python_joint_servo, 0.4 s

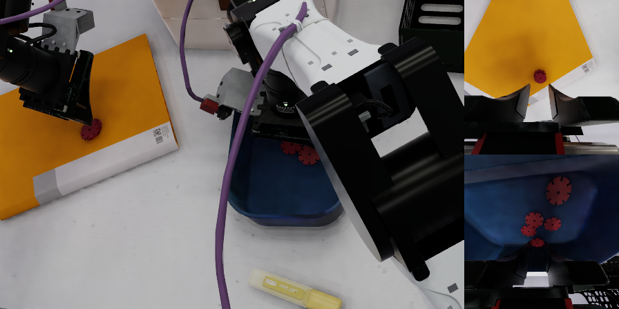R joints 34 130 106 -62 -5 -53, 367 -81 27, -1 9 -100, 100 -7 -2, 30. L joints -1 108 81 -45 4 13, 392 295 70, 31 -7 -95, -26 -97 -1, 41. Camera 4 -194 689, 43 31 -85, 14 -95 -27
right.servo_j([0.585, 2.272, 1.847, -1.088, -0.089, -0.918])
right.gripper.move(0.030)
left.servo_j([-0.018, 1.888, 1.420, -0.785, 0.065, 0.231])
left.gripper.move(0.041)

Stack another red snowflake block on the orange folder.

right.servo_j([0.572, 2.216, 2.173, -1.419, -0.039, -0.276])
right.gripper.move(0.019)
left.servo_j([-0.188, 1.915, 1.760, -1.120, 0.118, 0.461])
